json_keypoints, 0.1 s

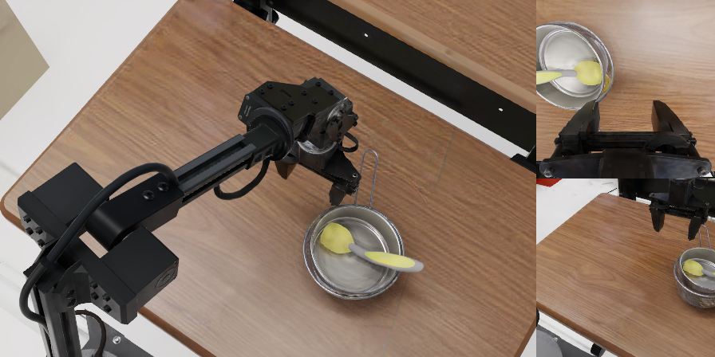R 317 -60 108, -1 -3 -100, -1 100 -3, 52. Camera 9 -200 866, 34 22 -91, 54 -84 0
{"arm": {"points": [317.6, -56.4, 228.3, 317.2, -96.0, 109.5, 316.2, -24.4, 107.3]}}

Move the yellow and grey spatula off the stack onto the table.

{"arm": {"points": [317.0, -87.4, 226.7, 304.0, -123.9, 107.7, 325.6, -55.7, 105.9]}}
